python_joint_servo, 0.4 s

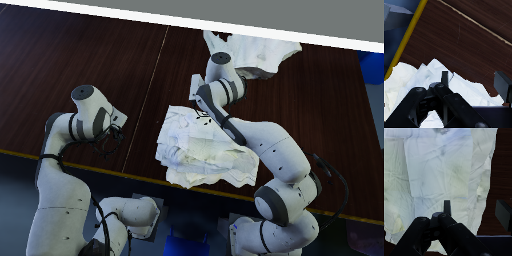R joints -1 19 38 -81 -11 98 122, 561 26 395, 1 3 -100, 100 7 1, 63. L joints 5 -37 12 -136 7 100 72, 339 429 395, 0 0 -100, 87 50 0, 63. Camera 82 29 1218, 38 7 -92, 18 -98 0
right.servo_j([-0.010, 0.340, 0.660, -1.416, -0.189, 1.707, 2.124])
right.gripper.move(0.063)
left.servo_j([0.087, -0.640, 0.204, -2.376, 0.123, 1.744, 1.254])
left.gripper.move(0.063)

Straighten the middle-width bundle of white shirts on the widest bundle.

right.servo_j([-0.217, -0.190, 0.543, -1.924, 0.100, 1.758, 1.757])
right.gripper.move(0.062)
